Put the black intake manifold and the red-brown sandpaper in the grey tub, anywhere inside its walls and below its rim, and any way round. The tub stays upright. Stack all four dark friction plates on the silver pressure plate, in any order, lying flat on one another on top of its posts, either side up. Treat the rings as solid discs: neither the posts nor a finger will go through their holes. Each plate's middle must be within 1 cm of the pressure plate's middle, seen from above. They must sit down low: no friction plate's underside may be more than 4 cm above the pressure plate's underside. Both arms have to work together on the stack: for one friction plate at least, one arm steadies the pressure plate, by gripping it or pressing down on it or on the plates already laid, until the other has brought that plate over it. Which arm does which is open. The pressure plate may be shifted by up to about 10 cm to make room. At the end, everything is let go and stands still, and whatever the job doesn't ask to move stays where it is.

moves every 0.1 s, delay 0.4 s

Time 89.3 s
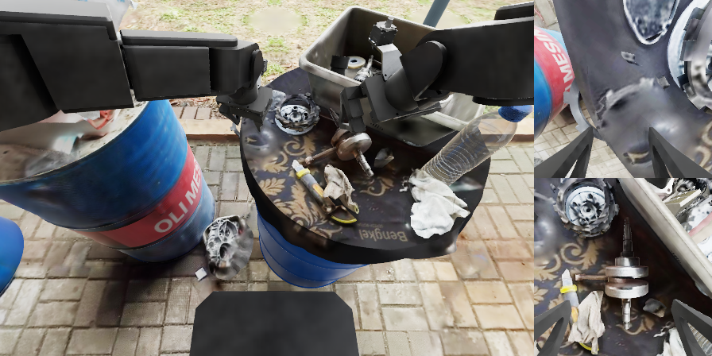C560 R546581330487591538595501531098e616506294 L491608349504600507594499465053e429530311

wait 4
L498500501500500501540
L496501503500500501540
L497500503500500500532
L498499502500499500513
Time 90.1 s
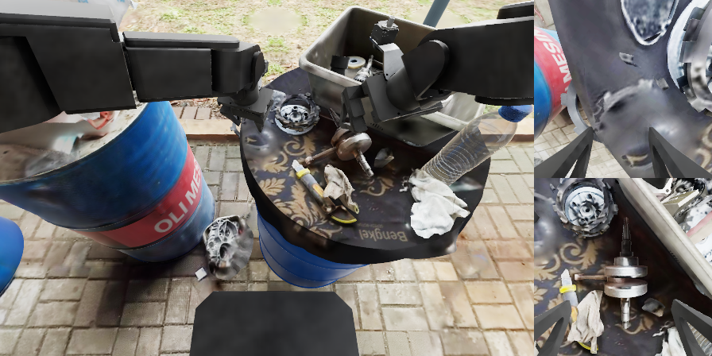C560 R546580330487591539595501531098e616505294 L491608349504600507594499465053e429531311

L498500500
L499502500
L499504500
L499505501
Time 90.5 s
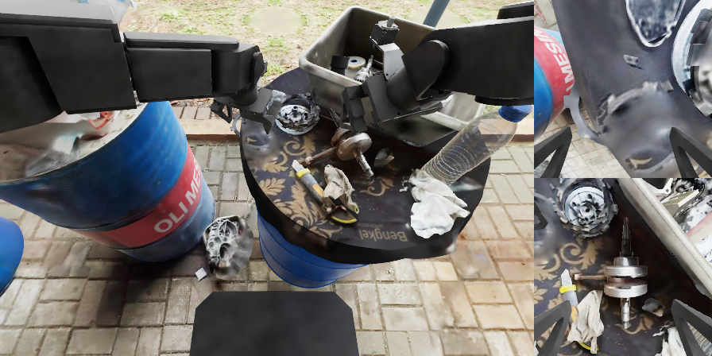C560 R546580330487591539595501531098e616505294 L490609350503600507594500465097e429531311

L499504500
L500503500
L500503500
L500503500
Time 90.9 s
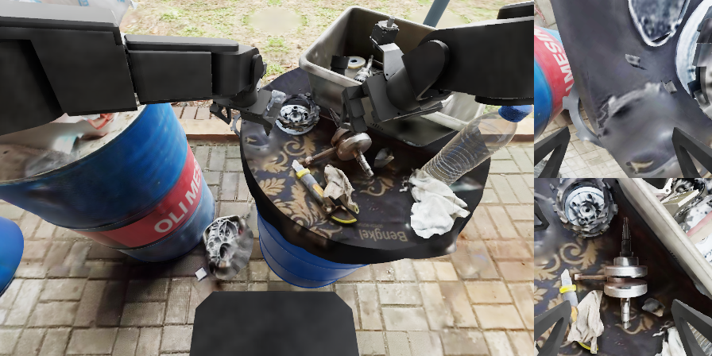C560 R546580330487591539595501531098e616505294 L490610350503600507594500466099e429531311

L500504500
L499505499
L499505499
L499505498
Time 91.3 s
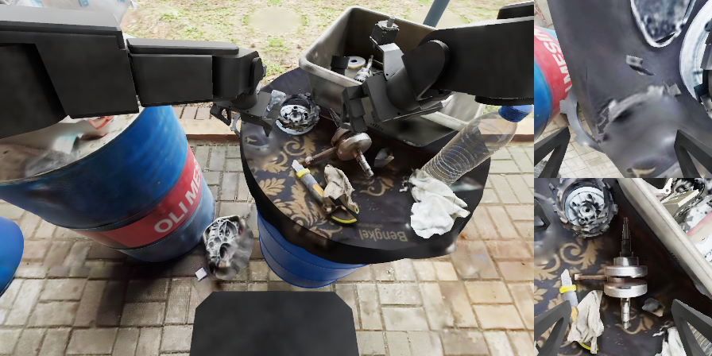C560 R546580330487591539595501531098e616505294 L490611350503600507594500466099e430532311

L499505498
L499504498
L498505497
L498505498
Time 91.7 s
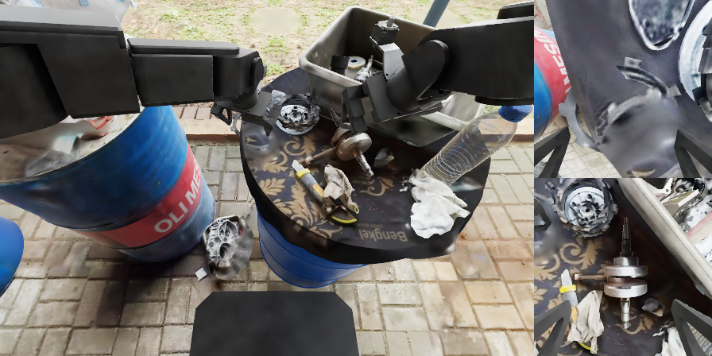C560 R546580330487591539595501531098e616505294 L490611351503600508594500465099e430532311

L499505497
L498504498
L499505497499500500480
L498505497499500500480
L497505497499500501488
L497506496
L497506496
L497506496
L497506496
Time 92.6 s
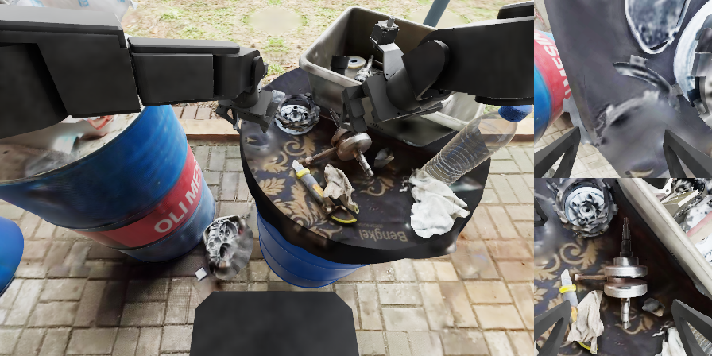C560 R546580330487591539595501531098e616505294 L491611351504600508594499465078e430532311

L497506496
L497506496
L497506496
L497506496
L497506496
L497506496
L497506496
L498502497
L499498499
L500495499
L500492500
L501492499500502500500
L502494497500504500500
L500495497500503500500
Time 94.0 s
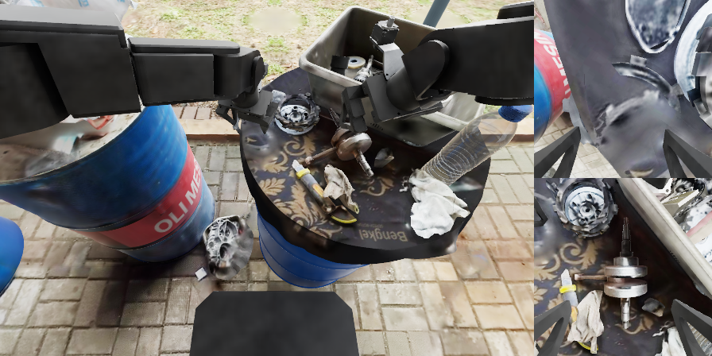C560 R546580330487591539595500531098e616505294 L491611351503600508594499465078e430532311

L500495499
L500495500
L499495500
L499494500
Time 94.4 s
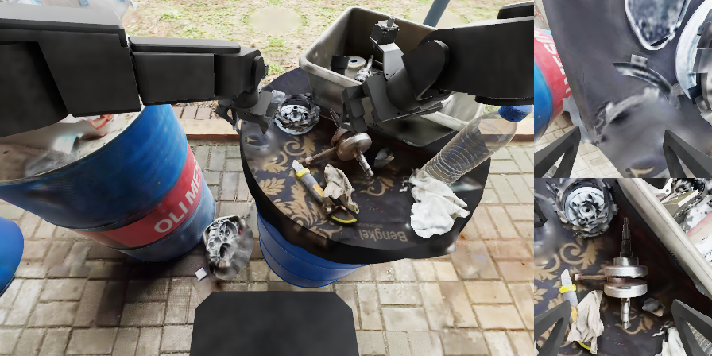C560 R546580330487591539595500531098e616505294 L491611351503600507593500464078e430532311

L499494500
L500495500
L500496502
L499496502
L499497501
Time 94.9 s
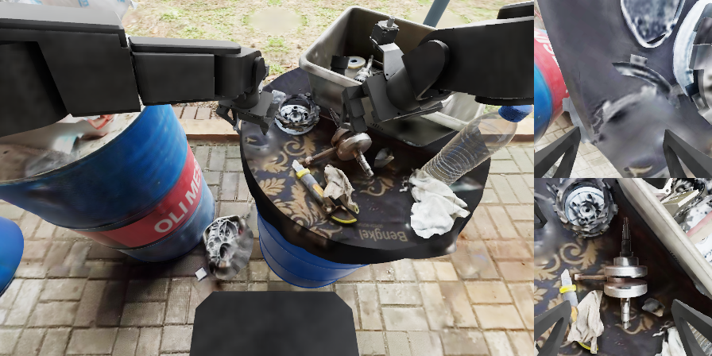C560 R546580330487591539595500531098e616505294 L491611350503600507593500463078e430532311

L499498501
hold
hold
hold
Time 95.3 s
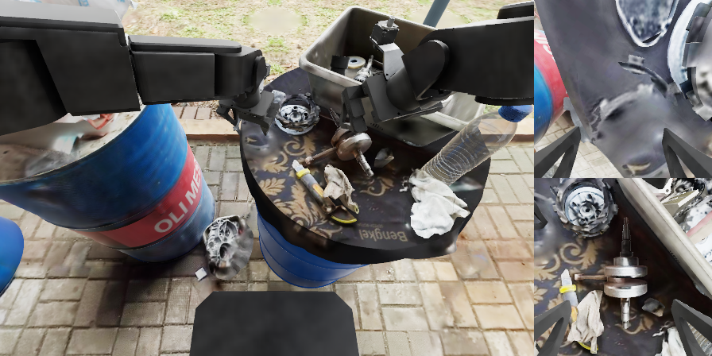C560 R546580330487591539595500531098e616505294 L491610350503600507593500462078e430531311

hold
hold
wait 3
L501499498500500500522
L502500495500500500522
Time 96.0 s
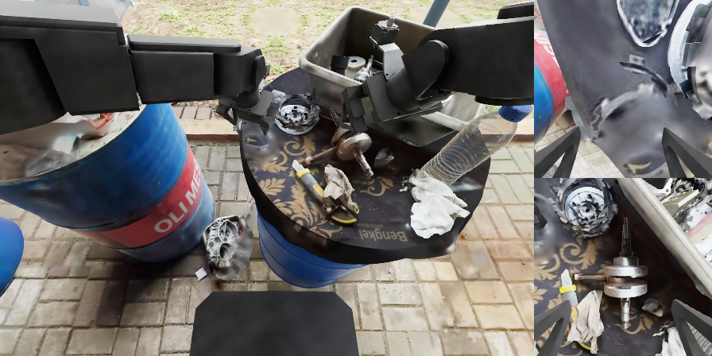C560 R546580330487591539595500531098e616505294 L491610350503600507593500462078e430531311

L503500495500500500512
L502501496
L501503498
L502505498
L501505499
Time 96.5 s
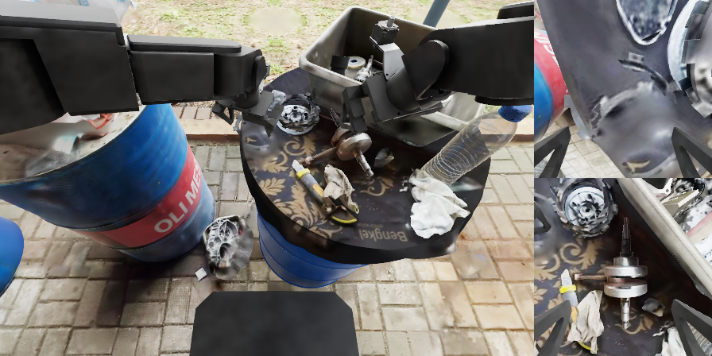C560 R546580330487591539595500531098e616505294 L491610349503600507593500463099e430531311

L501505500
L501506499
L502507498
L502509497
L502509498
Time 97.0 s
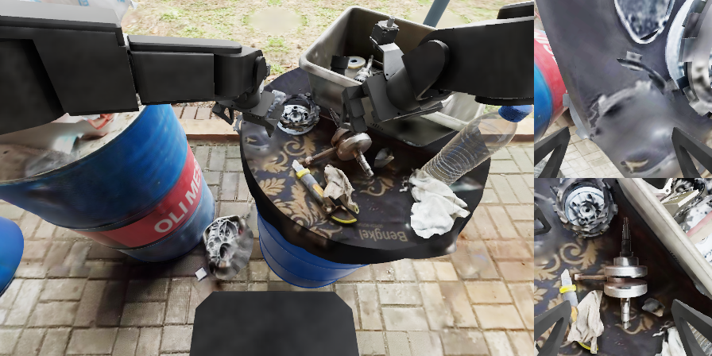C560 R546580330487591539595500531098e616505294 L491610349503600507593500463099e430531311

L501508498
L501506499
L502505499
L502505499
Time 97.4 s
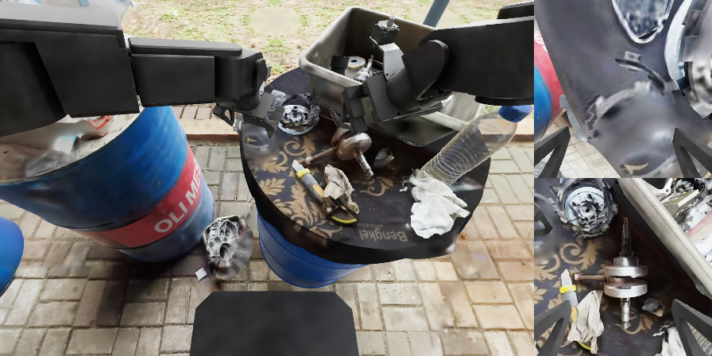C560 R546580330487591539595500531098e616505294 L492611349503600508593500462099e430532311

L502505499
L502505498
L501504498
L501503498
L501503498
L501503498499501500480
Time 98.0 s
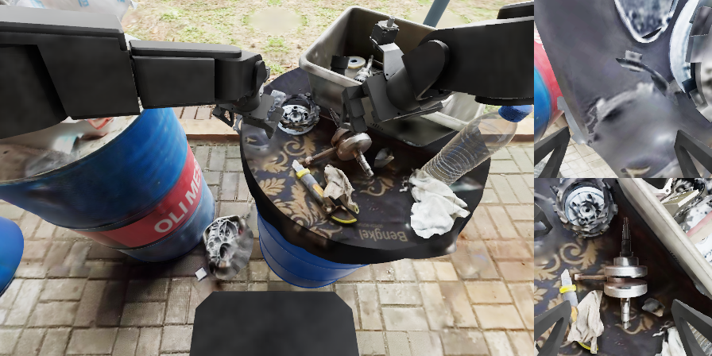C560 R546580330487591539595500531098e616505294 L491612349503600507593500463099e430533311

L501503498499501500480
L500503499499500501485
L500503499499500501485
L501503499500500500485
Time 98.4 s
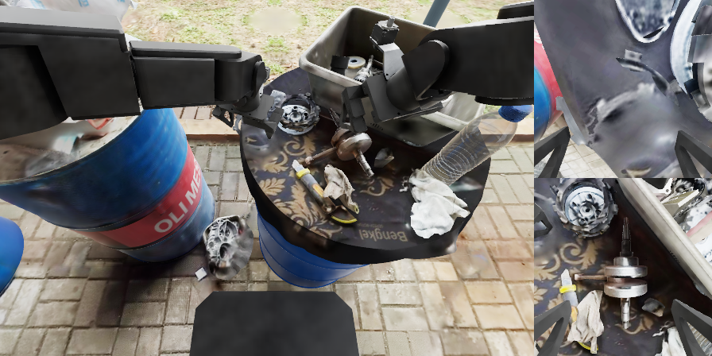C560 R546580330487591539595500531098e616505294 L491612349503600507593500462097e430533311

L501503499
L501503498
L501503498
L501503498
L501503498
L501503498
L501503498
L501503498
L498497498
L496490498
L497480499501501500490
L497472500503501499490
L501466503506501498490
L506466502506501497490
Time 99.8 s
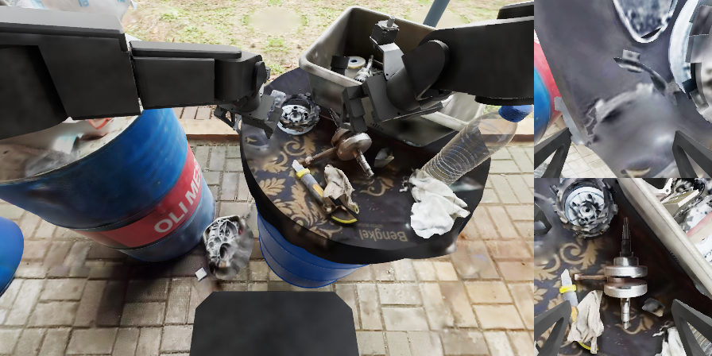C560 R546580330487591539595500531098e616505294 L491612349503600507593500462094e430532311

L519474503506502497490
L529479507506502497490
L539485508506502497490
L548489509506502497490e532507508
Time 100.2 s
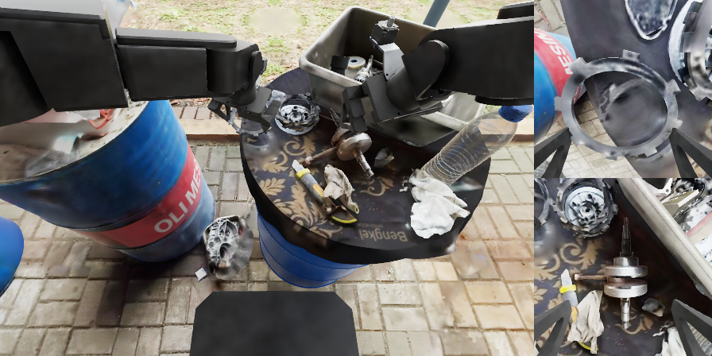C560 R546580330487591539595500531098e616505294 L490605349502599510593502463094e428529311

L536492508504501497490e524508505
L529497505502500497490
L524500504
L527497504502501498490
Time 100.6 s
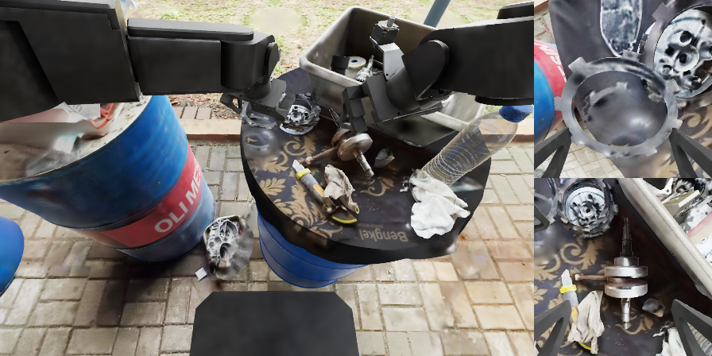C560 R546580330487591539595500531098e616505294 L499600351504598518593503462094e433528312

L523496503502501498490
L518498502
L515499504502500498490
L515499503
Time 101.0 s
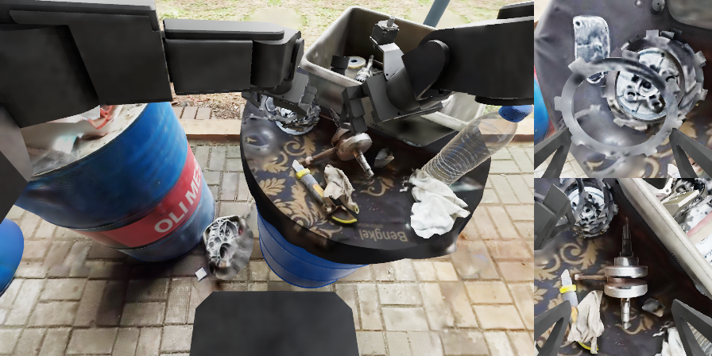C560 R546580330487591539595500531098e616505294 L509600353506597522593503463094e441530314

L513499501
L511496501
L509498501
L507501501
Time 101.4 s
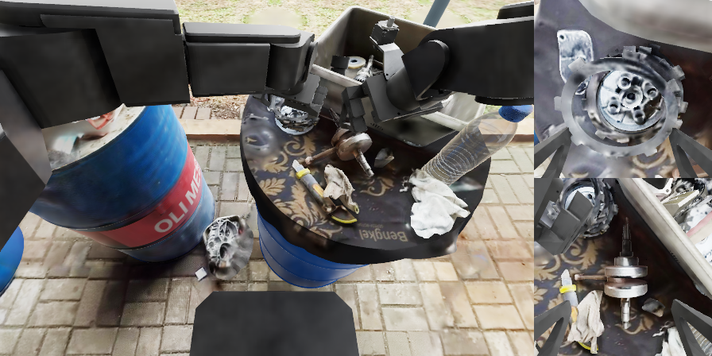C560 R546580330487591539595500531098e616505294 L514601354507597524593503463094e446531315

L506503500
L507500499
L507496500
L507495500
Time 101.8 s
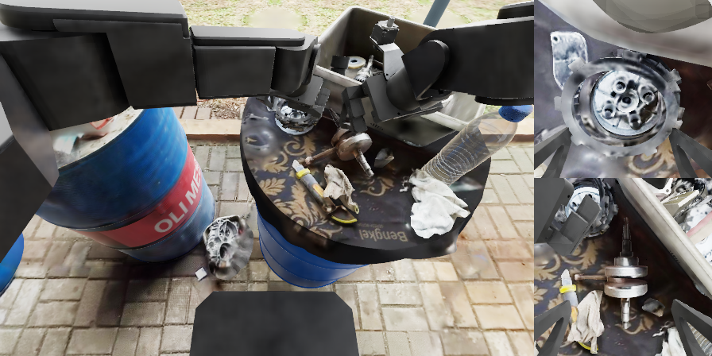C560 R546580330487591539595500531098e616505294 L516602355507597524593503463094e448532315

L507495500
L507495500
L507495500
L506495500
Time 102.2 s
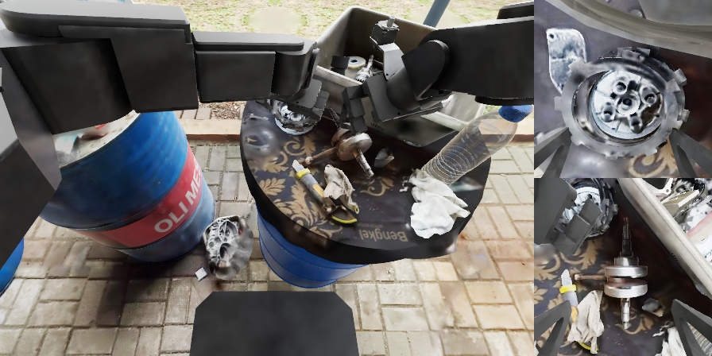C560 R546580330487591539595500531098e616505294 L515604355507597524593503464094e448533315

L503496501
L501497501
L501498500
hold
L501499500500500500514
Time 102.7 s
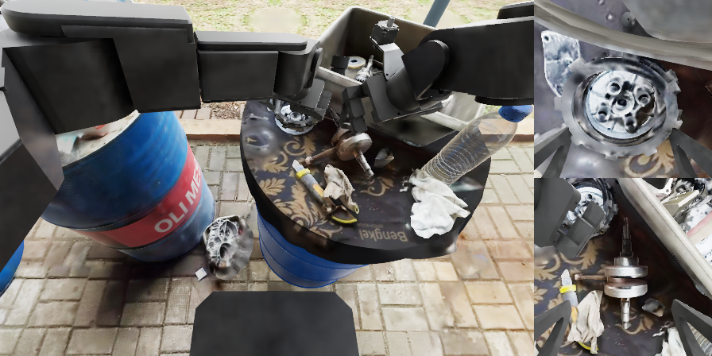C560 R546580330487591539595500531098e616505294 L517603354508597524593502463094e448533315

L501499500500500500506
L500499500500500500505
hold
hold
hold
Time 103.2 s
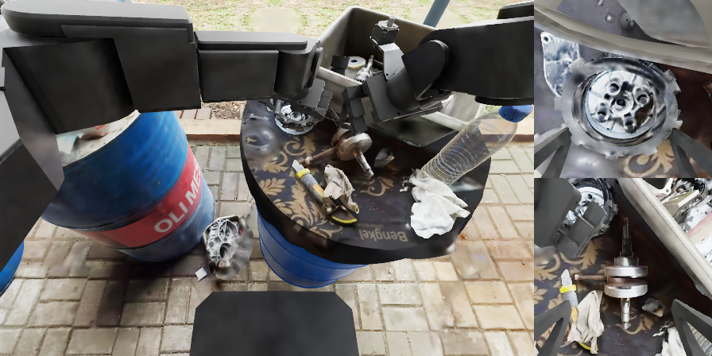C560 R546580330487591539595500531098e616505294 L517603354508597524593502463096e449533315

L497495495
L495491491
L496481487
L492471488
L491461491
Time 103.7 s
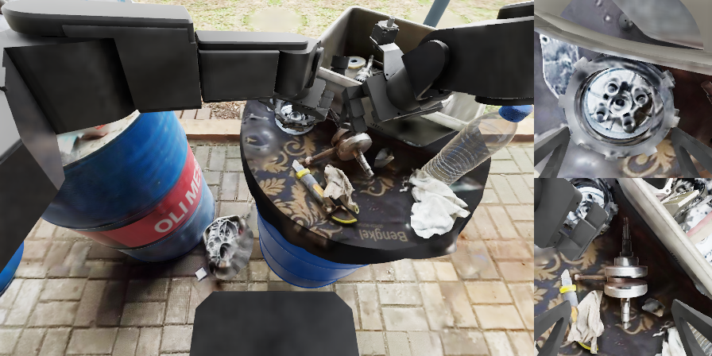C560 R546580330487591539595500531098e616505294 L517603354508597524593502463099e448533315

L492457489
L495473491
L497490496
L495501498
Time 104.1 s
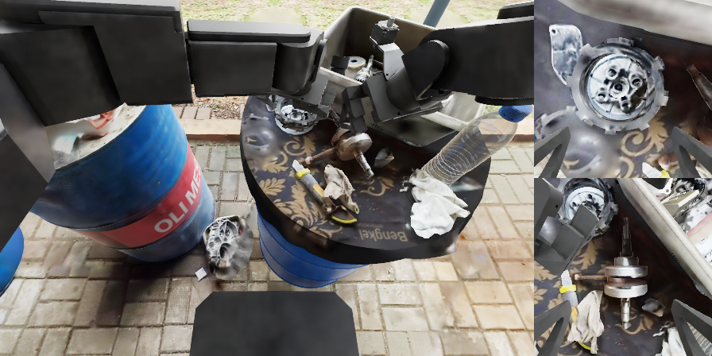C560 R546580330487591539595500531098e616505294 L516596350507597524593502463099e446529315

L494503498
L494503498
L494503498
L495503498
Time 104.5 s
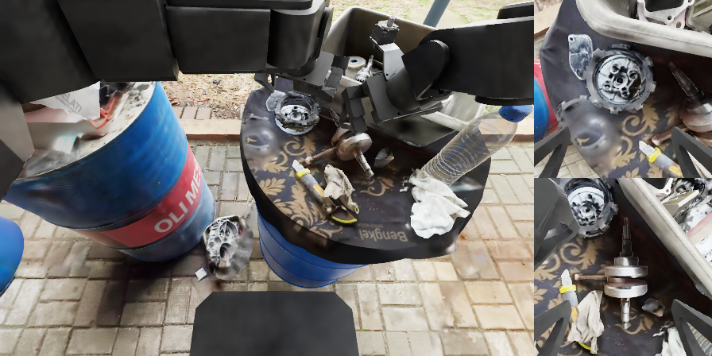C560 R546580330487591539595500531098e616505294 L516585349508596526593502462099e444523315

L498502497
L499501498
hold
hold
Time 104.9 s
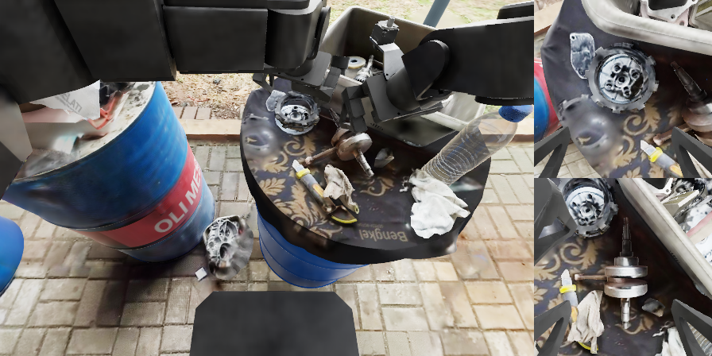C560 R546580330487591539595500531098e616505294 L515586349508596526593502463099e443523315

hold
hold
hold
hold
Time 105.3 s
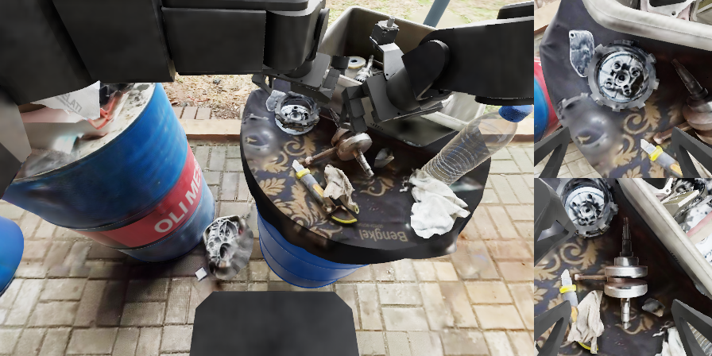C560 R546580330487591539595500531098e616505294 L515586348508596525593502463099e443523315

hold
hold
hold
hold
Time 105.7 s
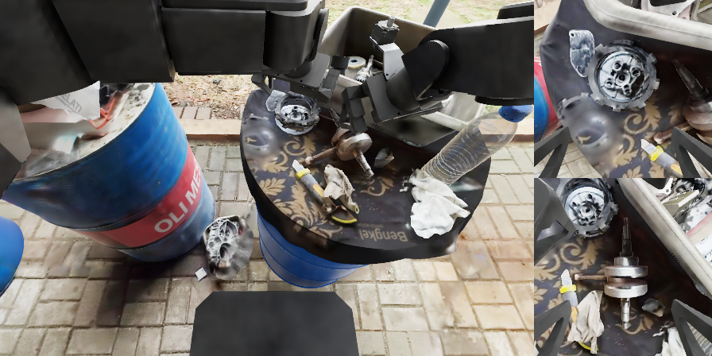C560 R546580330487591539595500531098e616505294 L515586348508596525593502463099e443523315

hold
hold
hold
hold
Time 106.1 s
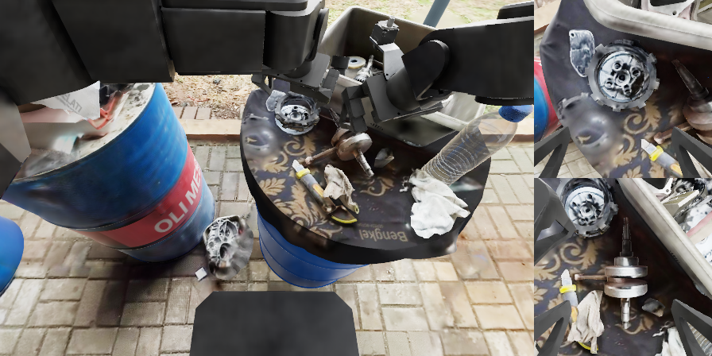C560 R546580330487591539595500531098e616505294 L515586348508596525593502463099e443523315

hold
hold
hold
hold
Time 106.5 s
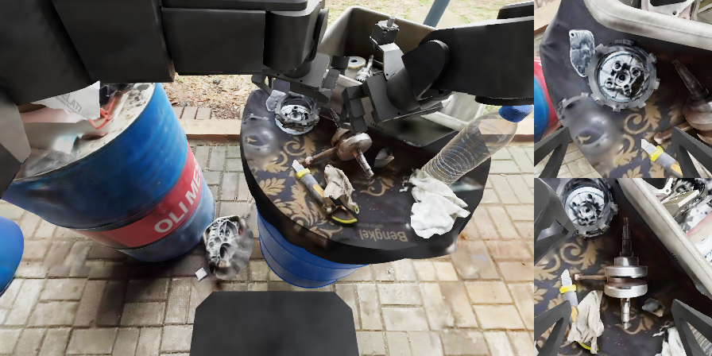C560 R546580330487591539595500531098e616505294 L515586348508596525593502463099e443523315

done
